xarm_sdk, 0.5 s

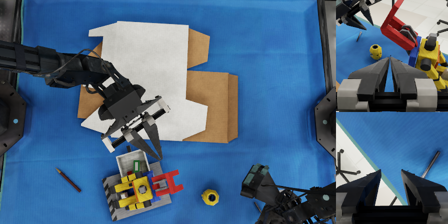R -255 -206 54, -38 29 -88, 66 -58 -47, 29. L -88 32 156, -79 -57 -23, -59 81 0, 0. Camera -129 24 789, 20 -2 -98, 1 -100 2
right.set_servo_cartesian([-254.8, -206.1, 53.6, -151.8, 1.7, 49.5])
right.set_gripper_position(366)
left.set_servo_cartesian([-88.5, 32.4, 155.8, -180.0, -76.8, -143.8])
left.set_gripper_position(0)

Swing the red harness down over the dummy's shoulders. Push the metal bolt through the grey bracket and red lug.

right.set_servo_cartesian([-267.2, -236.1, 57.3, -169.8, 8.1, 38.6])
right.set_gripper_position(356)
left.set_servo_cartesian([-84.2, 31.0, 159.5, -178.0, -77.6, -145.1])
